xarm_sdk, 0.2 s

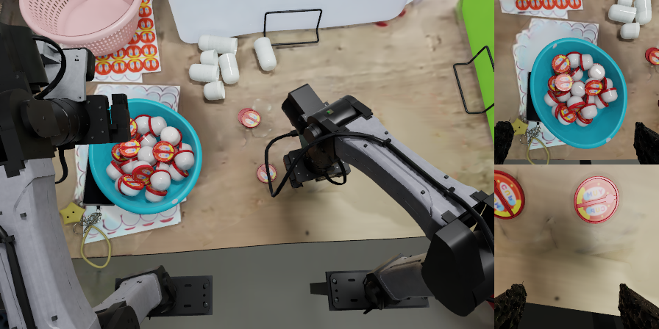R 234 -96 95, -3 -1 -100, 22 -98 0, 72. L 272 277 317, 49 1 -87, 1 -100 0, 94. Camera 14 44 815, 33 0 -94, -3 -100 -1
right.set_servo_cartesian([234.0, -96.2, 94.7, 179.7, 1.6, 12.7])
right.set_gripper_position(648)
left.set_servo_cartesian([272.1, 276.8, 316.8, -180.0, -29.1, 0.8])
left.set_gripper_position(850)

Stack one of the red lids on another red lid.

right.set_servo_cartesian([254.2, -98.8, 81.2, 179.9, 0.1, 16.8])
right.set_gripper_position(649)
